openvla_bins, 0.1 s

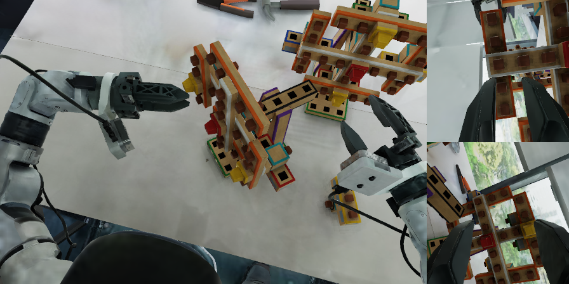R 210 -38 450, -34 -83 45, 37 -56 -74, 55. L -47 -63 466, 100 7 3, -5 26 96, 22. Camera 687, 0 -38 -92

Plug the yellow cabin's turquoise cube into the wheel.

132 133 133 123 119 138 173 127 126 128 125 129 126 66
